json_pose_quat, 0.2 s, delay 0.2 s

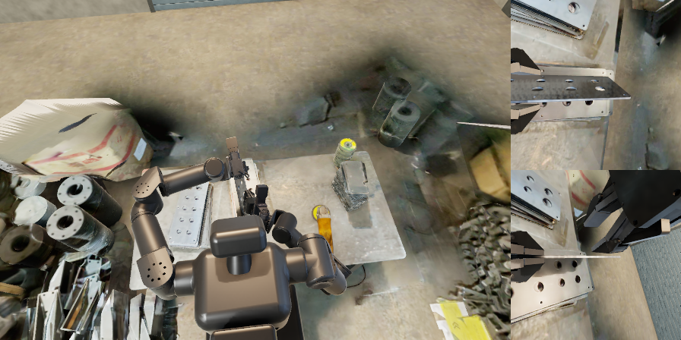R 407 -40 184, 85 25 -47, 11 -94 -32, 4. L 491 -9 234, 36 -1 -93, 10 -99 5, 37. Camera -185 -43 1363, 52 -3 -85, -10 -99 -2
{"right": {"position": [0.407, -0.040, 0.184], "rotation": [0.165, -0.856, 0.033, -0.488], "gripper": 0.004}, "left": {"position": [0.491, -0.009, 0.234], "rotation": [0.015, 0.982, 0.052, 0.181], "gripper": 0.037}}

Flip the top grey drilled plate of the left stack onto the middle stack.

{"right": {"position": [0.413, -0.076, 0.165], "rotation": [0.278, -0.835, 0.102, -0.464], "gripper": 0.000}, "left": {"position": [0.470, 0.093, 0.214], "rotation": [0.105, 0.979, 0.052, 0.168], "gripper": 0.038}}
